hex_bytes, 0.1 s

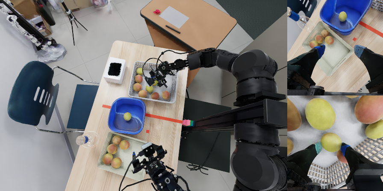R 79 817 357, -18 98 4, -58 -14 80, 47. L -7 663 -59, -44 75 50, 87 22 44, 77. Camera 850, 0 95 30, 100 0 0

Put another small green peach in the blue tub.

8BB7C773A82E824867CE68008008008008008002A6
